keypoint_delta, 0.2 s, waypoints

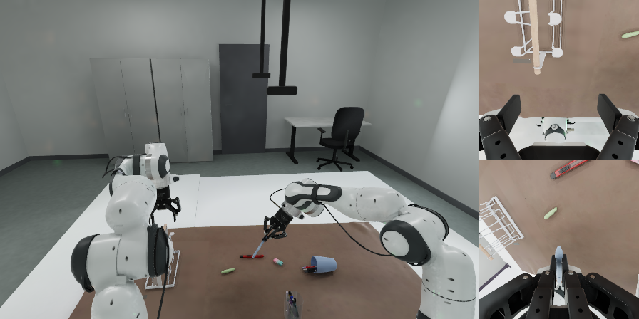R 121 768 958, -61 78 -15, 77 53 -36, 9. L -324 639 903, 5 99 -15, 99 -3 13, 88. Camera 976, 0 36 93, 100 0 0

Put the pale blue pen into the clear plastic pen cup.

R524467464513507485501499501 L500500500504500501496500499
